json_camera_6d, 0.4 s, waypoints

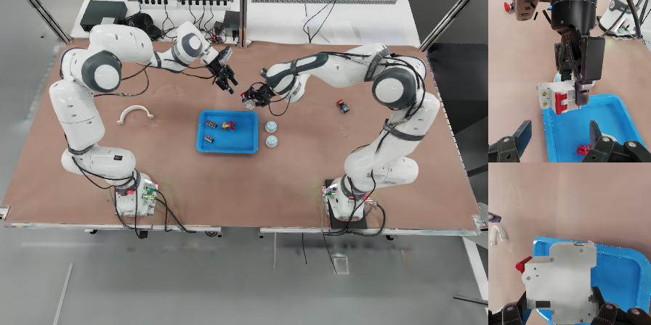R 22 -303 1206, -69 29 67, 72 22 65, 65. L -51 -373 1172, 62 60 51, -25 77 -59, 65. Camera 1170, 1 -37 -93
{"right": {"position": [0.022, -0.303, 1.206], "rotation": [-0.039, -0.931, 0.364, 0.724, 0.225, 0.652], "gripper": 0.065}, "left": {"position": [-0.051, -0.373, 1.172], "rotation": [0.746, -0.239, -0.621, -0.248, 0.766, -0.593], "gripper": 0.065}}

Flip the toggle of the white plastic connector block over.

{"right": {"position": [0.011, -0.320, 1.206], "rotation": [0.007, -0.930, 0.369, 0.700, 0.268, 0.663], "gripper": 0.025}, "left": {"position": [-0.040, -0.376, 1.174], "rotation": [0.716, -0.250, -0.651, -0.273, 0.758, -0.592], "gripper": 0.065}}
